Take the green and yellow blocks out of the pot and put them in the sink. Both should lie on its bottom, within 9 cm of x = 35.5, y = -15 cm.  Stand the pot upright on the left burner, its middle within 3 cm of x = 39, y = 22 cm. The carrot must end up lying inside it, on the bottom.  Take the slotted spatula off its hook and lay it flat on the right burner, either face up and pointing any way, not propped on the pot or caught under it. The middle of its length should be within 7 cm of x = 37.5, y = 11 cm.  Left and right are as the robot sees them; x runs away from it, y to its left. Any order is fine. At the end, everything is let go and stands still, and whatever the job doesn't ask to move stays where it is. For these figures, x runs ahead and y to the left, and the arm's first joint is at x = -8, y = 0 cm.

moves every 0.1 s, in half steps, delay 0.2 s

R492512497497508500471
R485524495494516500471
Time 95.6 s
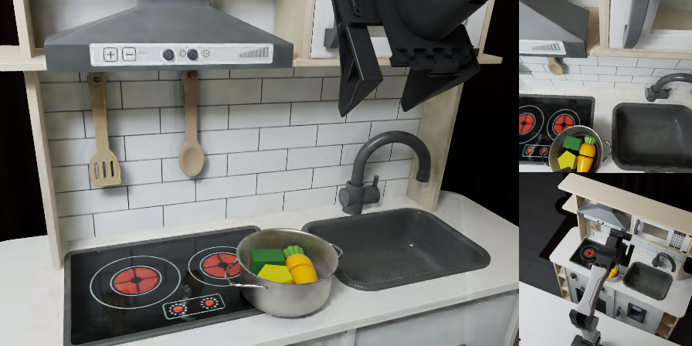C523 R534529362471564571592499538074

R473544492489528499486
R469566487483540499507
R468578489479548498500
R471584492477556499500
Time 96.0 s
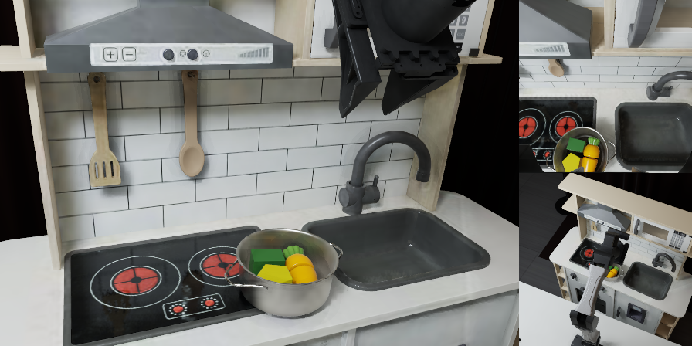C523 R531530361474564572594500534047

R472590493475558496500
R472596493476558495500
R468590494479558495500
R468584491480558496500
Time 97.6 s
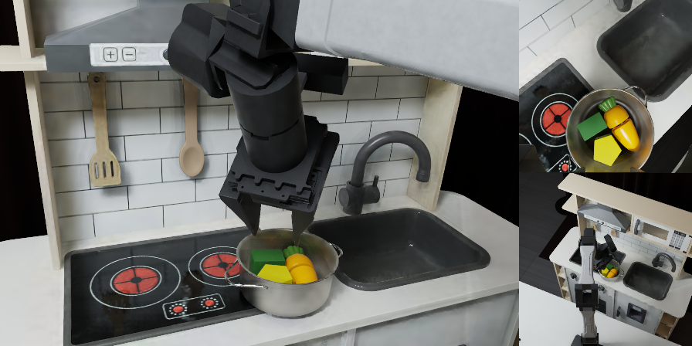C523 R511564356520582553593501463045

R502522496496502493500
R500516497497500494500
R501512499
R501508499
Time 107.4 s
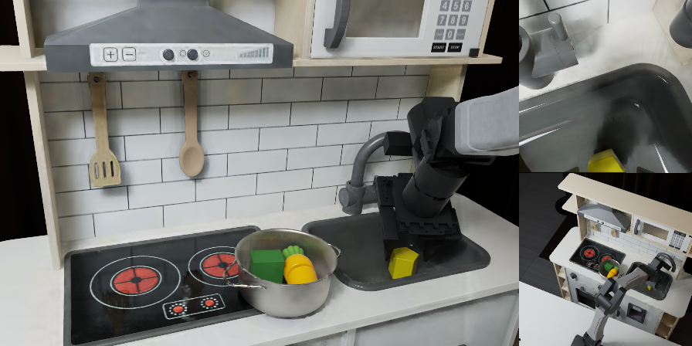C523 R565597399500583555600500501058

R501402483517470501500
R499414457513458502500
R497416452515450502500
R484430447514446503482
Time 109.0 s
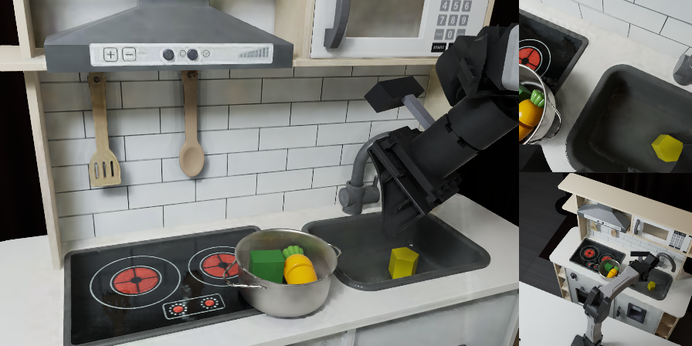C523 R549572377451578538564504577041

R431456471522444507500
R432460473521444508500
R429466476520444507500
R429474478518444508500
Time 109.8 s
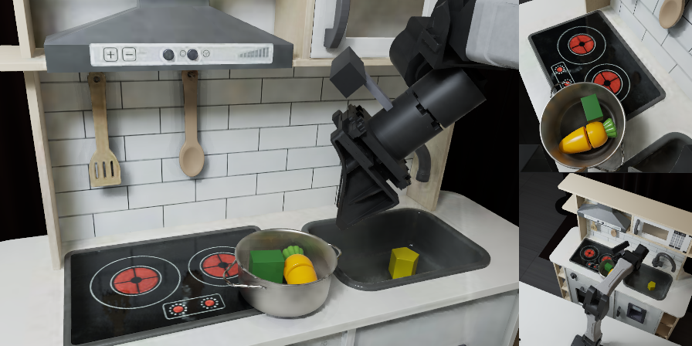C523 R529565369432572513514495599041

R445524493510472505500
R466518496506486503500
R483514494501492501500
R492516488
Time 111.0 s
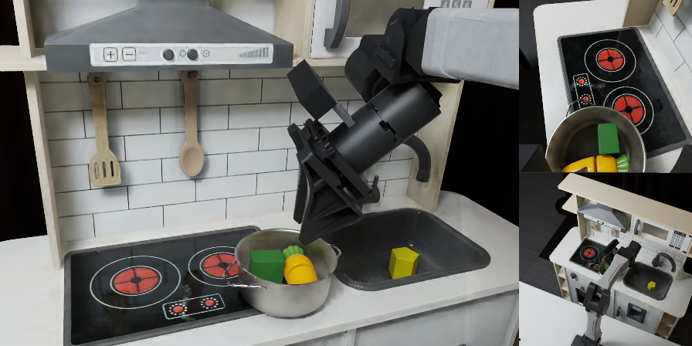C523 R519568367428570501492490599041

hold
R494506500504500499500
R490514501509498495500
R485524495512496489500
R485524495518496487500
R487526498519496485500
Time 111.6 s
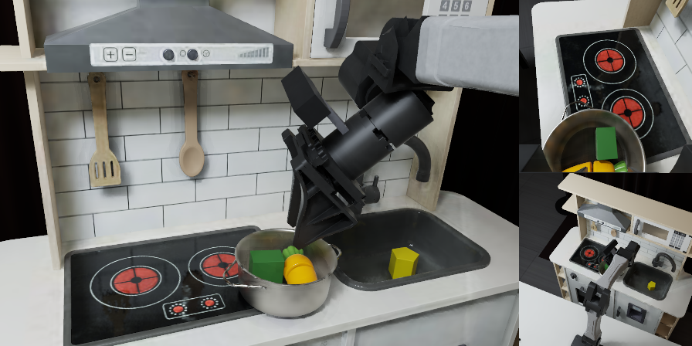C523 R516571367428570501490487599041

R490524498519500485500
R491520502515502489500
R494520503512504492500
R498512504507506496500
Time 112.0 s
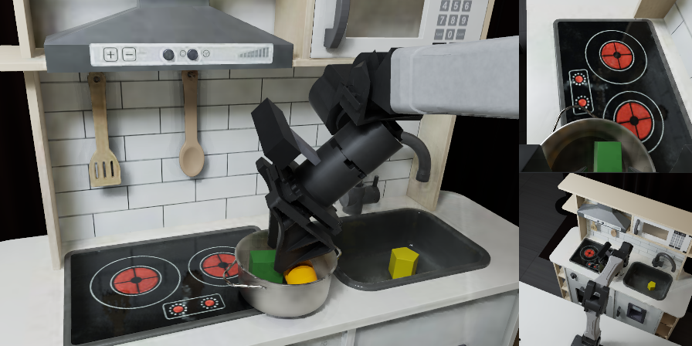C523 R511579368432573503483481597041

R501508501504508496500
R504498502502508496500
R506492500500506497500
R508490500500506497500
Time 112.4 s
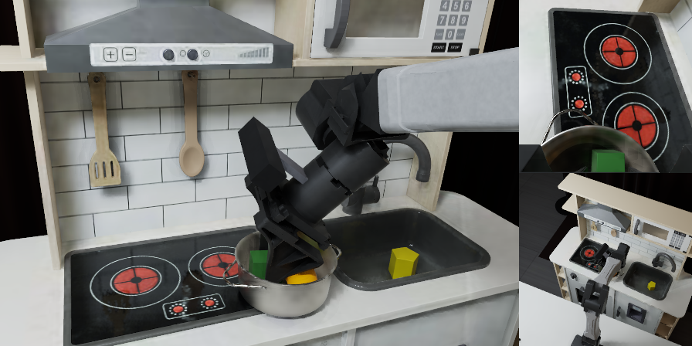C523 R509583368433574505482478596041

R508490500501506499500
R508490500501506499500
R508490500501506499500
R508490500
R507490502
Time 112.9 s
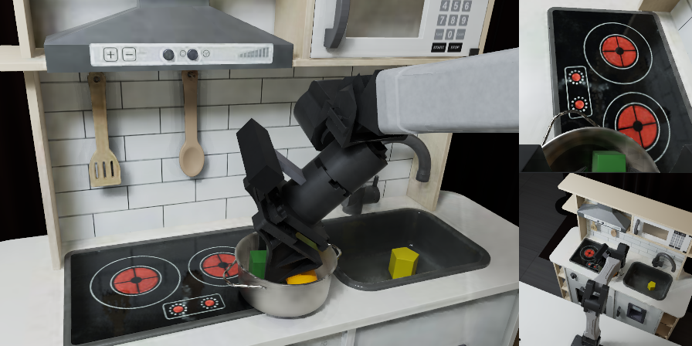C523 R509584368434575505483478596041

R506490500
R504490502
R503492500
R501496501
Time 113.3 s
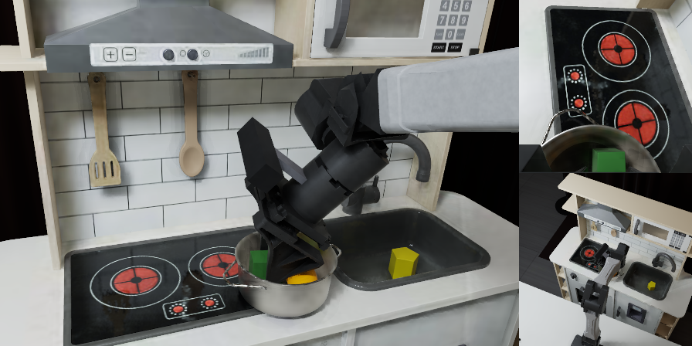C523 R510583368434575507484478596041

hold
hold
hold
R500500500500500500460
R500500500500500500460
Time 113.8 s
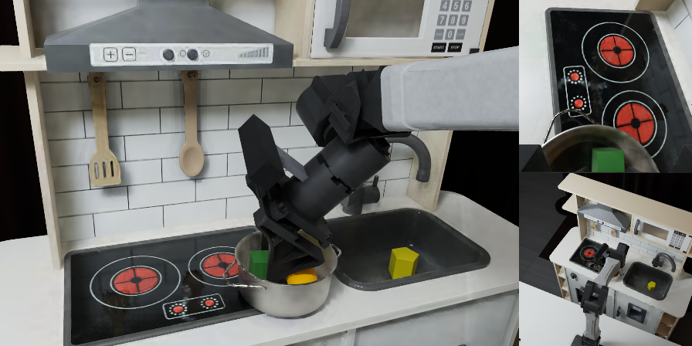C523 R510582368434575507485477596041

R500500500500500500474
R500500500500500500478
R500502500500500500478
R500500500500500500478
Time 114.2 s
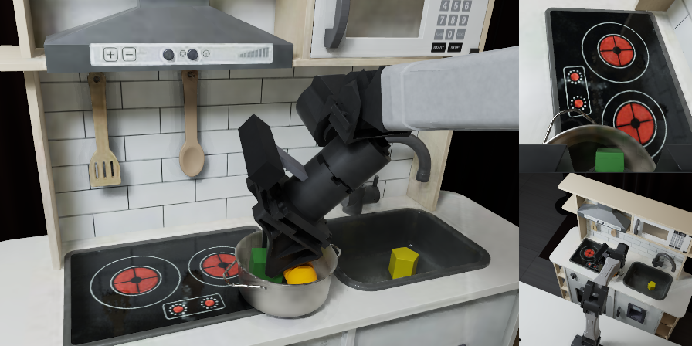C523 R510582368434575507485477596022

R495478507504500502490
R491456517508500503490
R492434515511500503490
R492414518514500506490
R495410513514500506490
R497410506514500506490
R497424503511500503490
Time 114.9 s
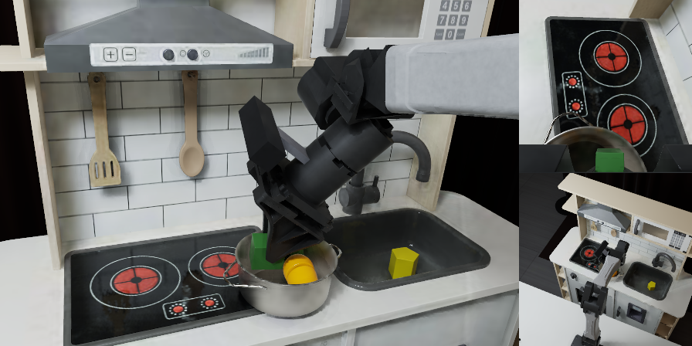C523 R510576368434575508485476596022

R500442500508500503490
R498462504507500502490
R498474504
R495476507506500503490
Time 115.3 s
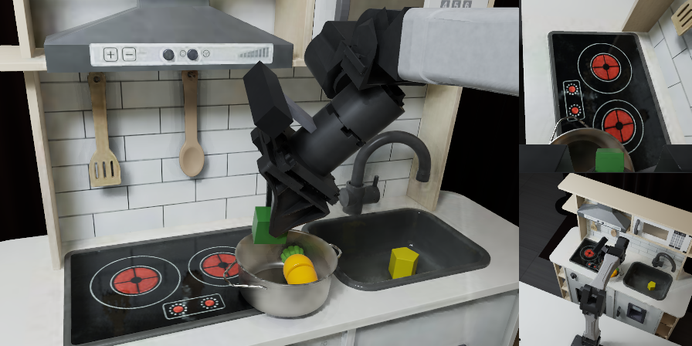C523 R510568368433574511485473595022

R495476507506500503490
R495476507506500503490
R495476507506500503490
R497480506
R497488503
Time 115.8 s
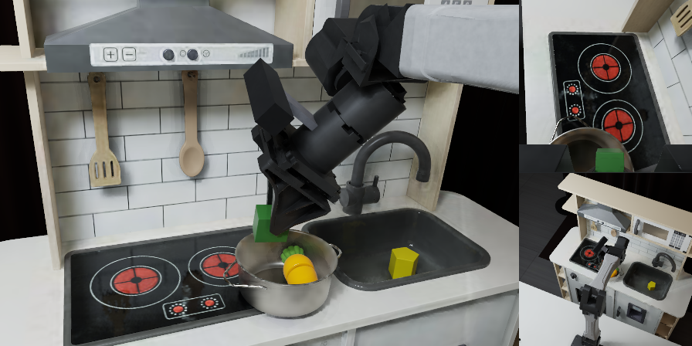C523 R510567368433574511485472595022

R497494500
hold
hold
hold
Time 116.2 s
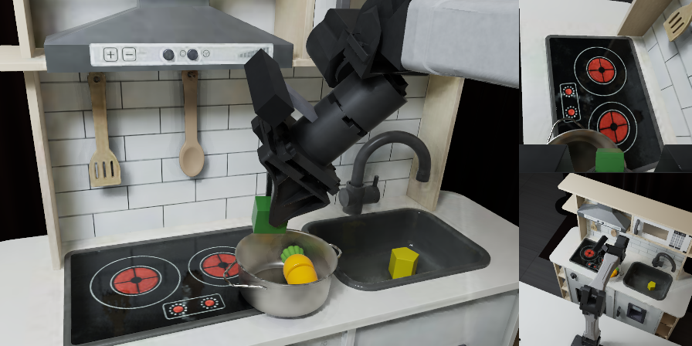C523 R510565369433573512486471595022

R518498511501510501490
R537496523503520503490
R554494532505534506490
R569502534505546506490
R575518529500550506490
R575526529496552504490
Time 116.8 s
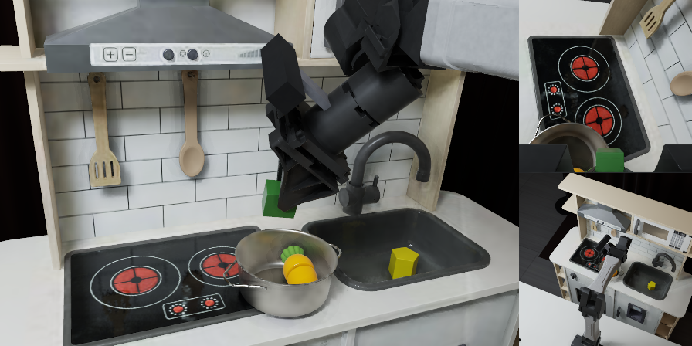C523 R514560373431569524497465593022

R579538530491554505490
R581544532491556505490
R585558534488556505490
R588564534486556505490
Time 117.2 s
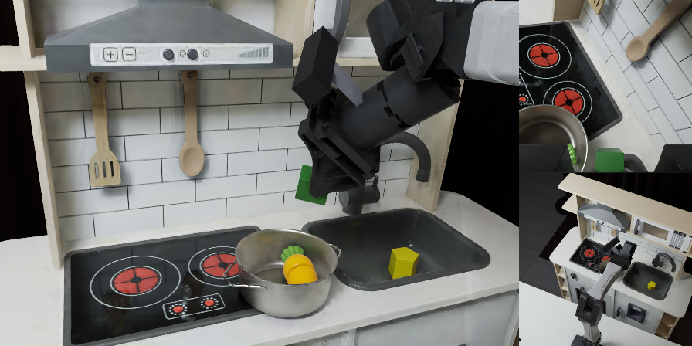C523 R525559379437564544523461589022

R589580535483556505490
R589592535480556505490
R576622536474550502490
R565652535466546498490
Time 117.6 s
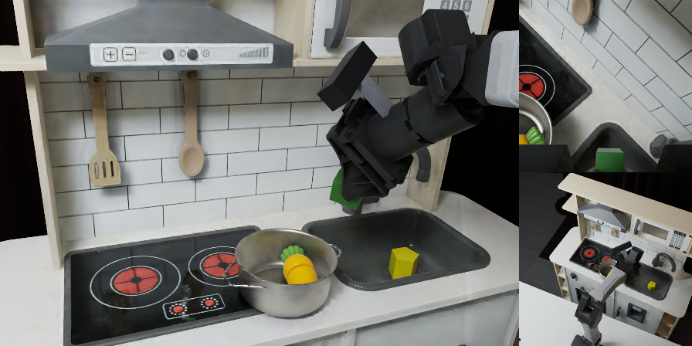C523 R538564387449562560548463579022

R544680530459536494490
R533690521457528491490
R524658511469518493490
R517624504479510495490
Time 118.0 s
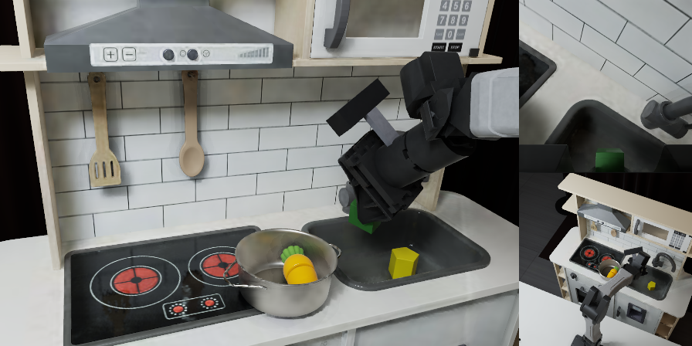C523 R546579394462568563564471571022

R513586494486506497490
R512566489487504498490
R512560486487502498490
R512558486487502498490
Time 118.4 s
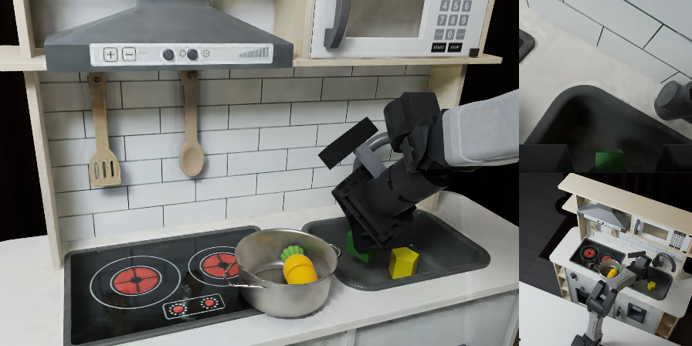C523 R547591397466572561567474569022

R511558485486502497490
R511558485486502497490
R509550486487502498490
R506530492493502498490
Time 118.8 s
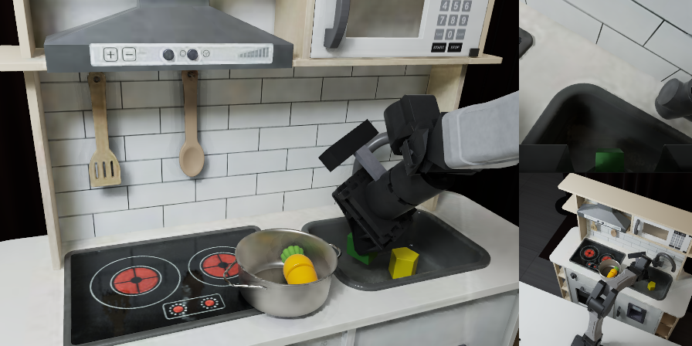C523 R547593397466573560568474569022

R504510499
hold
hold
hold
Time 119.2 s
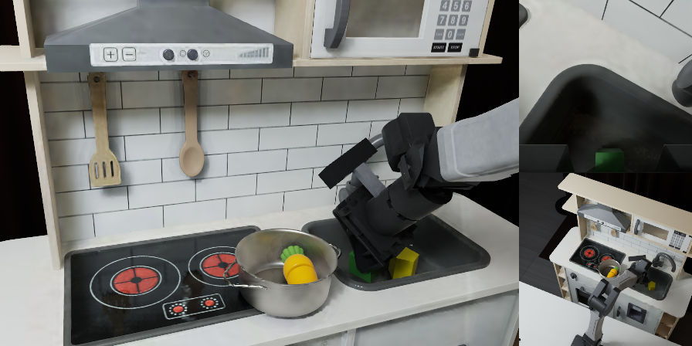C523 R548598395467576557568477570022

hold
R500498500500500500523
R500498500500500500523
R497456508504500502521
R496414517510498502500
R483376499510488499500
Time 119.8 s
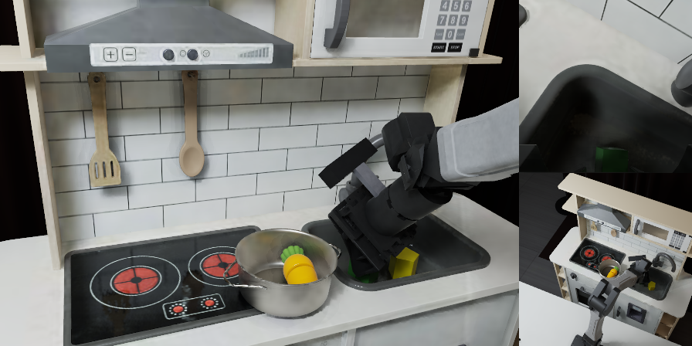C523 R548598395468576557568477570044

R470342484513478496500
R455340454512468495477
R438346441514462495477
R423368424513458496491
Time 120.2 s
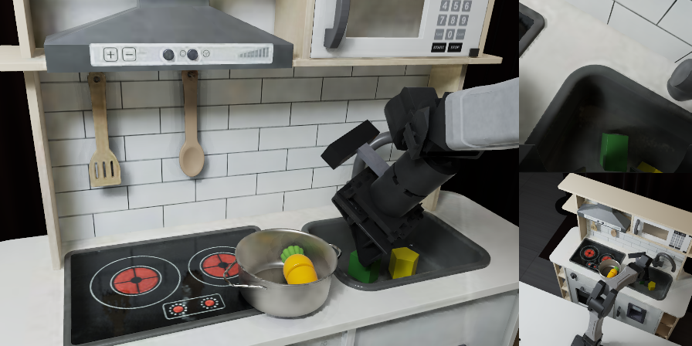C523 R548588390468581550566481573038

R417386416510460496508
R416402408507460496500
R415410407506462495500
R417422403506464495500
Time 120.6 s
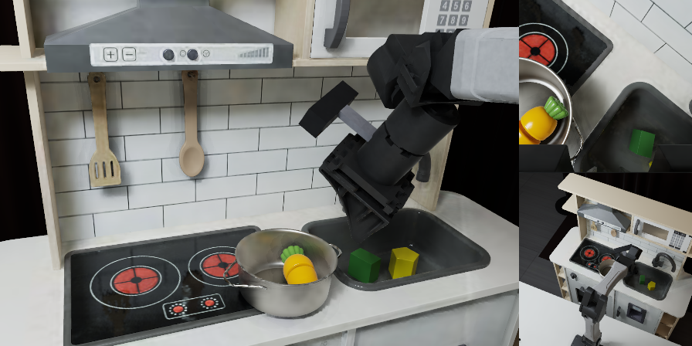C523 R538574375463584541550481585022

R418434401506466495500
R421454402506470495500
R424468405504472496500
R446490435504482499500
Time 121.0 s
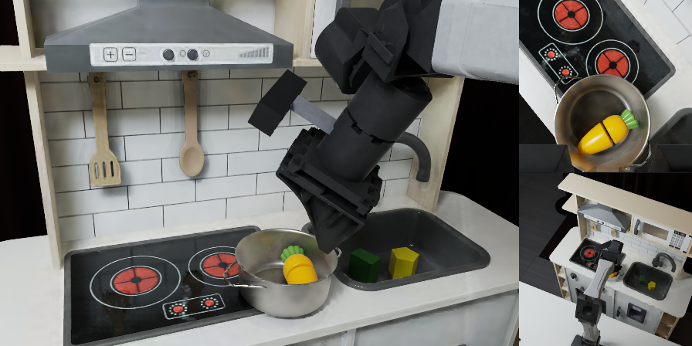C523 R524568358460587528530483594022

R469512463503492500500
R491512484
R498500489
R496488490
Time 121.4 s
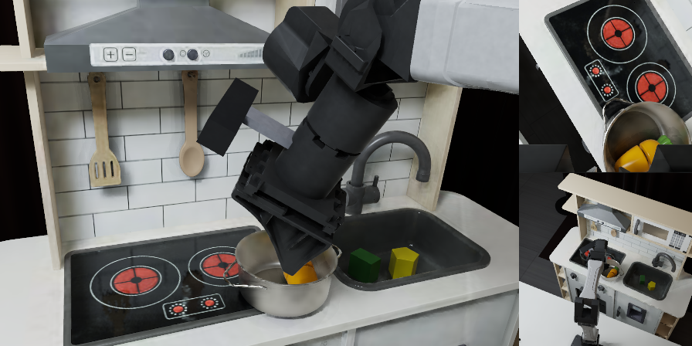C523 R515569349459588524519483597022

R495484491
R495486491
R496486493
R499488496
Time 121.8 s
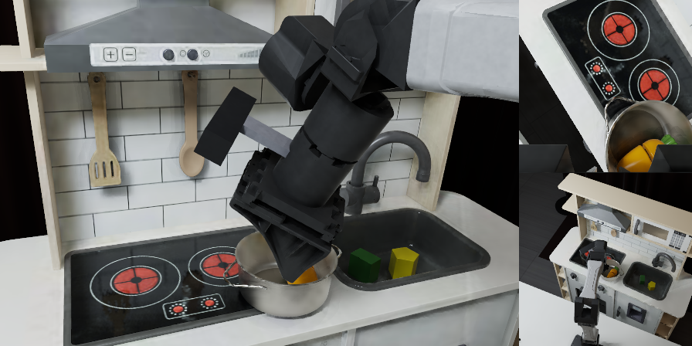C523 R515570348459588524520482596022

R500494497
hold
hold
hold
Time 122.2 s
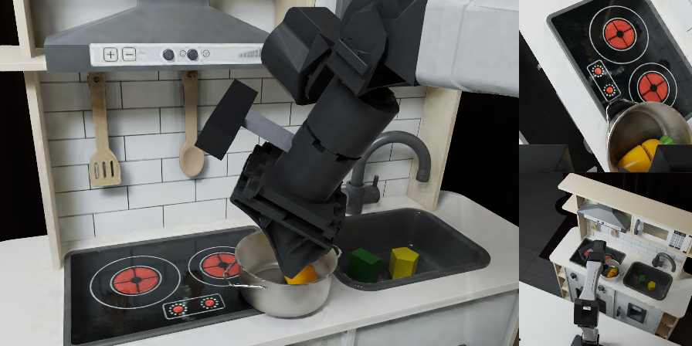C523 R514568348458587526520481596022

R493512504500494500500
R485526508499488499500
R491544514499488499500
R495562518497488497500
R497564511496490496500
R496558504493490495500
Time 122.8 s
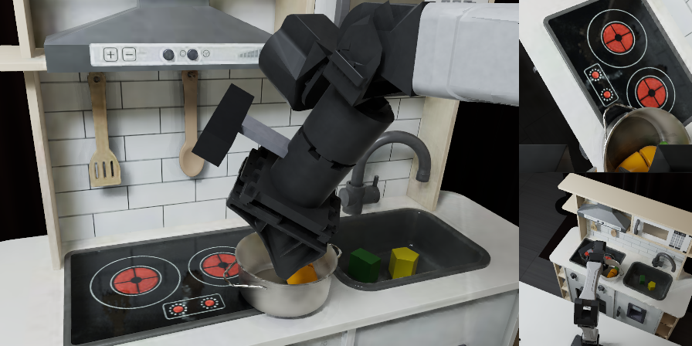C523 R513571349456586527518479596022

R497540503493492495500
R498528504494494497500
R497522506494496497500
R498520504494496497500
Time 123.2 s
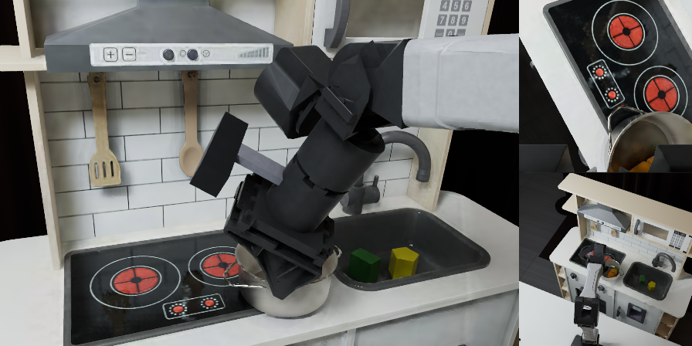C523 R512576350457586526515479597022

R498520504494496497500
R500520506494496497500
R498516504496496498500
R500508503
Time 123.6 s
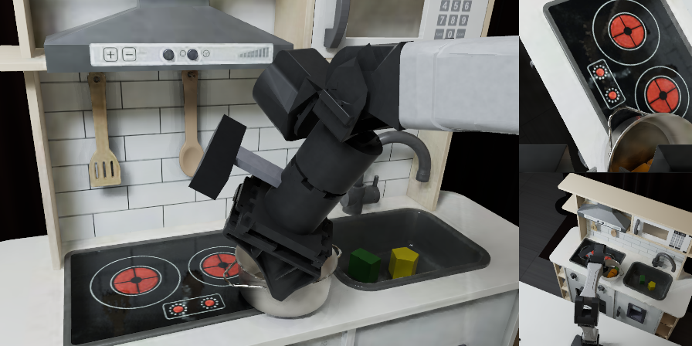C523 R512577350457587525514479597022

hold
hold
hold
hold
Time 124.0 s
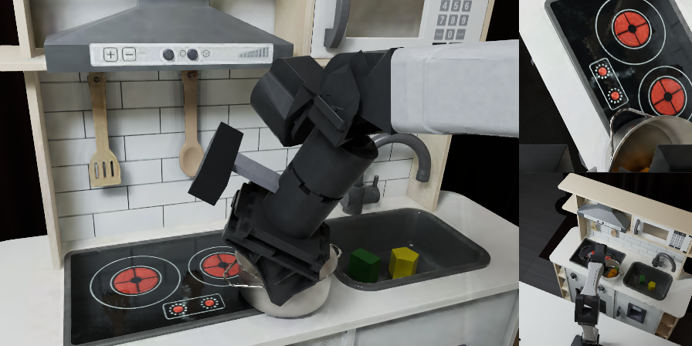C523 R512579350457587523512481597022

R500502500500502500477
R500502500500502500477
R501502499499502499492
hold
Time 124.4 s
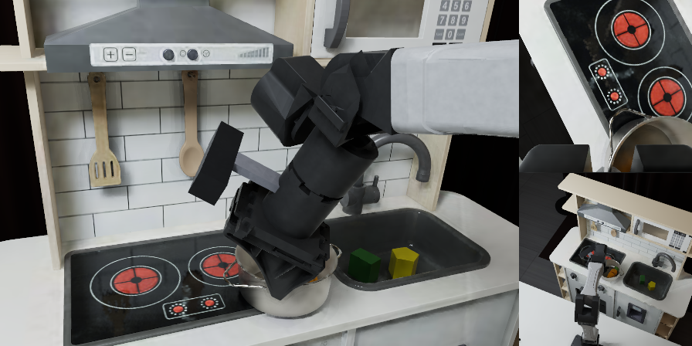C523 R512579350456587523512480597006

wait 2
R498482504501500501496
R494462508504500504496
R497460506501500501496
R498458504501500501496
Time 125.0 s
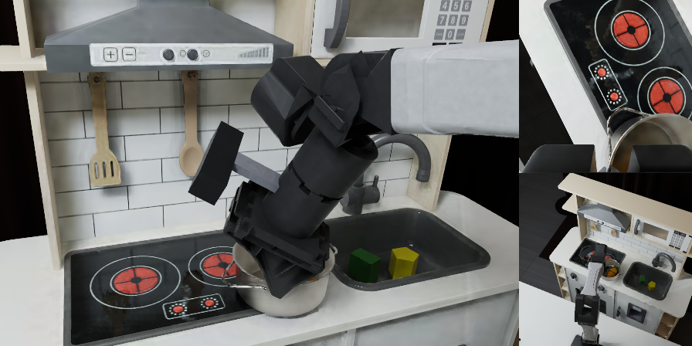C523 R512579350457587523512481597004

R495464507
R494468508505500506496
R492470510505500506496
R492472510505500506496
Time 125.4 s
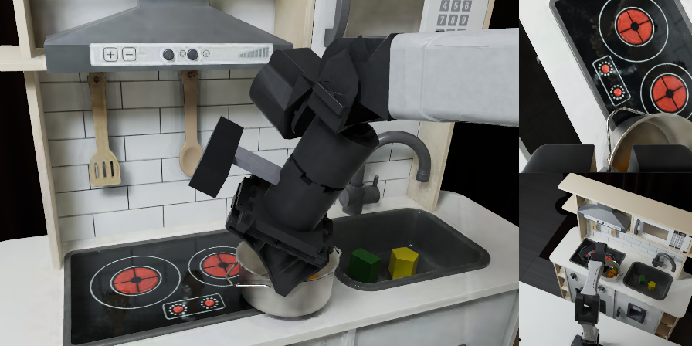C523 R513577349459589520512483598004

R492472510507500505496
R492472510507500505496
R492476510505500506496
R495482507
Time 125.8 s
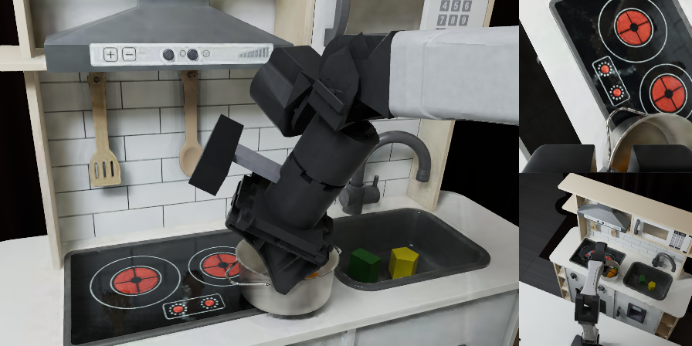C523 R513576349458589521512483598004

R498490504
R499494501
R500496500
hold
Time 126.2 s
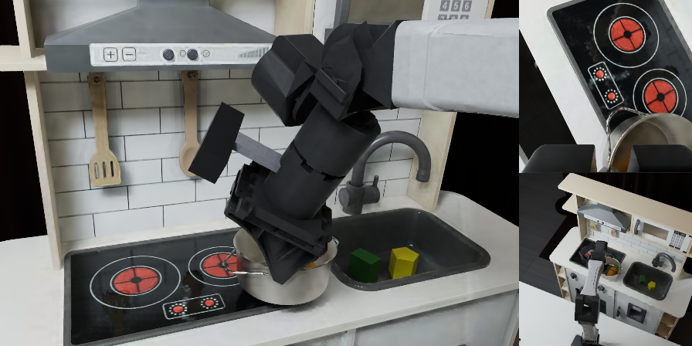C523 R512574350457588522512482598004

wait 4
R480498496
R458498492501498499496
R432498497
R411506500
R404514504
R402516508499506496496
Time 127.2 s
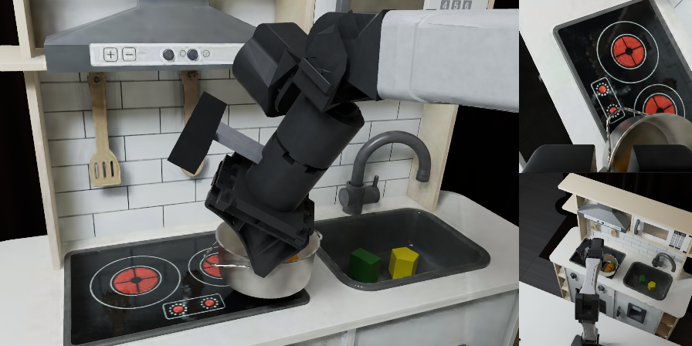C523 R505572350455586522510481598004

R399512508500506497496
R399512508500508497496
R401514507500506494496
R404518504499506493496
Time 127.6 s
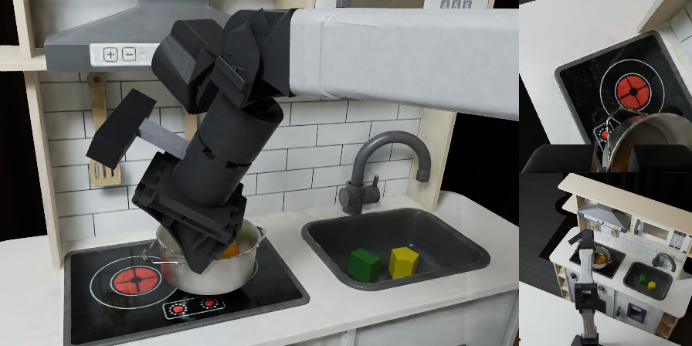C523 R488572351454586521510481598004

R414530503500506494496
R423538505500506494496
R455544504500506494496
R474546505500506494496
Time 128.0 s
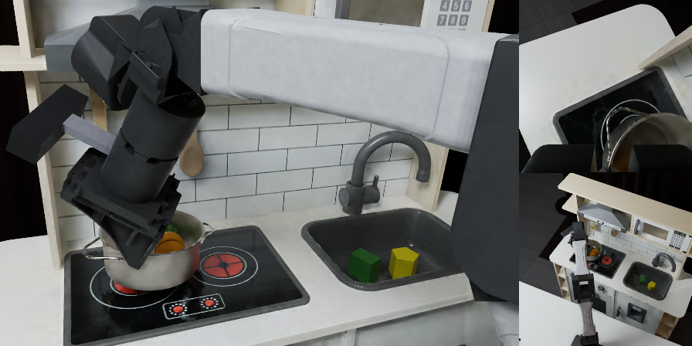C523 R472572352454586521510482598004

R490536504500504494496
R494534500502504493496
R497536497500502492496
R499536496499502490496
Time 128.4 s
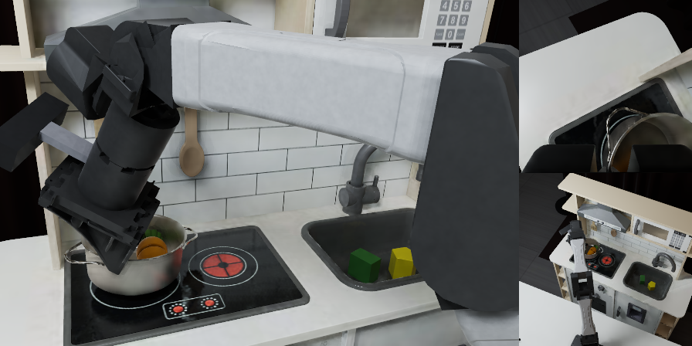C523 R468574353454586522512481597004

R500536494498502491496
R499536493498500491496
R499534493498500491496
R500526494499500493496
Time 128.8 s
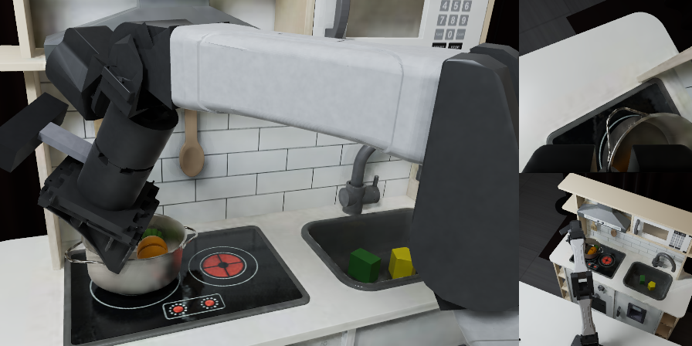C523 R467575354454586523513481597004

R501514499
R503510500
R503508500
R503506500
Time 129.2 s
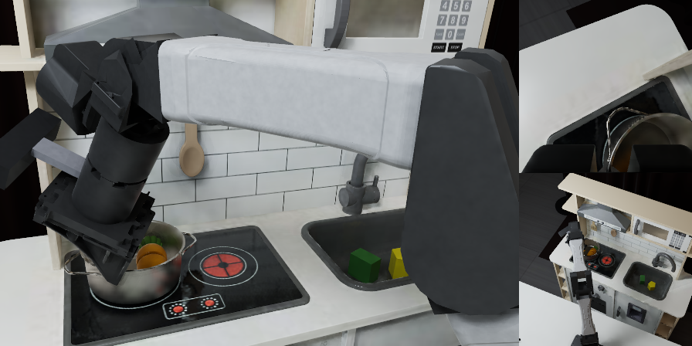C523 R467578353457587524512480597004

R501504499
R501504499
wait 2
R501502499497500500520
R503502500497500500520
R497466500501500504517
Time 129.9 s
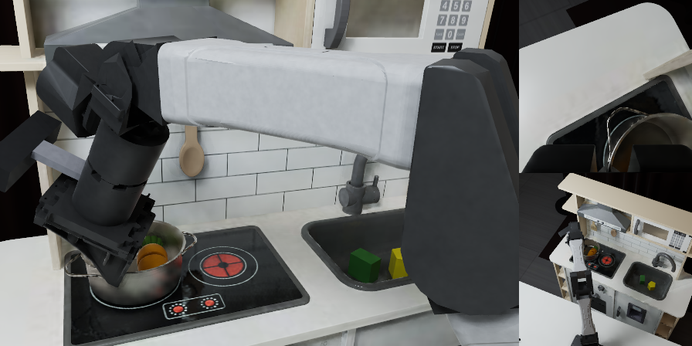C523 R467578353457587523512480597005

R492428500504500507500
R489402499508502515500
R481386503513504520500
R487412506516512526500
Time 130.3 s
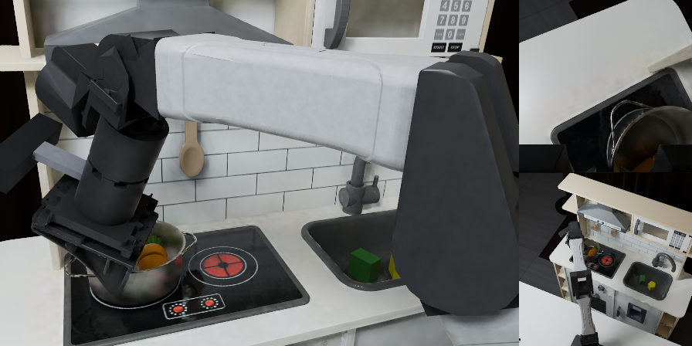C523 R468577352459589522513482598024

R487432515521518535500
R499448517522524536512
R514446512521528535512
R513436515524530538505
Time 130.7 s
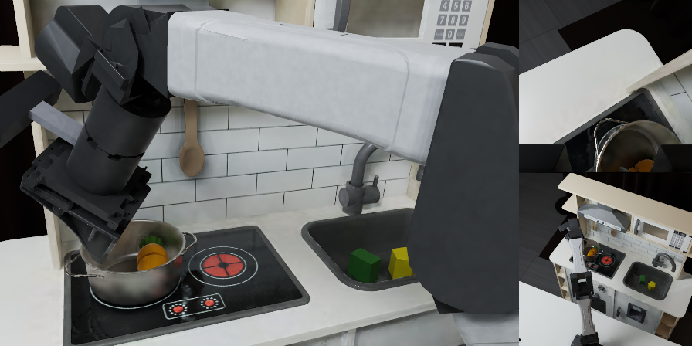C523 R464570355450581531521477595027

R513436518525532539500
R515440519524532538500
R516446518522532536500
R515448516522532536500
